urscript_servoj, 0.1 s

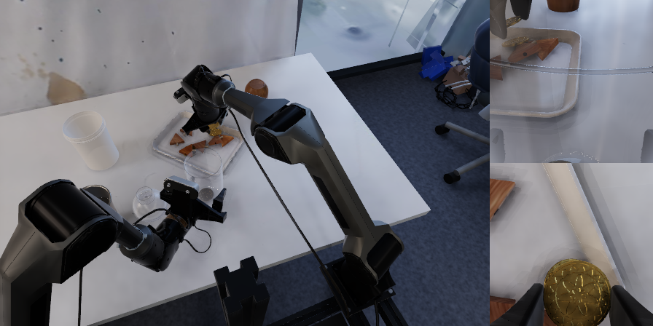R joints 18 141 -122 -14 65 10, 507 -114 49, 27 -15 -95, 31 -92 23, 38. L joints -59 123 -38 -15 -63 0, 300 -44 53, 71 -61 -34, -65 -76 0, 82. Camera -119 -6 718, 56 -19 -81, -31 -95 0
servoj([0.3118, 2.4556, -2.1212, -0.2497, 1.1309, 0.1671]) # right
rq_move(159) # right
servoj([-1.0320, 2.1457, -0.6636, -0.2688, -1.0974, -0.0023]) # left
rq_move(46) # left

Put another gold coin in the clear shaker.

servoj([0.3118, 2.4556, -2.1220, -0.2481, 1.1313, 0.1665]) # right
rq_move(183) # right
rq_move(71) # left
